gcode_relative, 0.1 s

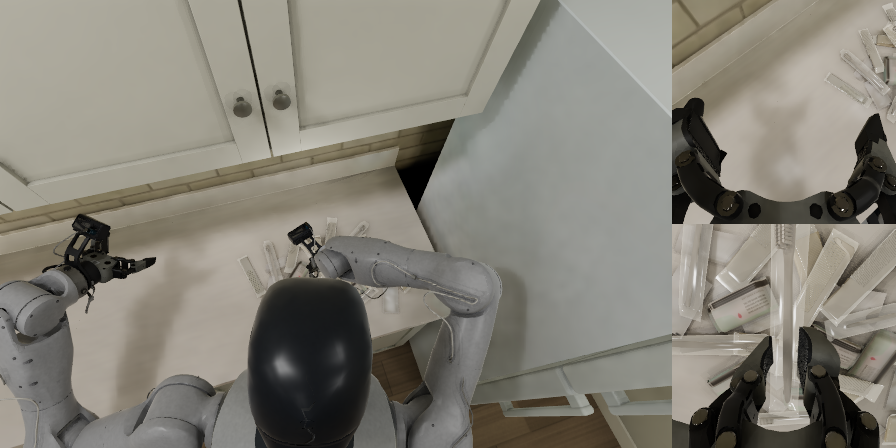R 434 19 89, 31 27 -91, 65 -76 0, 22. L 354 460 309, 76 -29 -58, -34 -94 2, 121. Camera 22 -35 1120, 47 0 -88, 5 -100 2

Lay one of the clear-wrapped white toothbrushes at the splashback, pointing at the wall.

T1 G91 G1 X2.2 Y0.0 Z-1.2 A0.0 B0.0 C0.0 S0.0
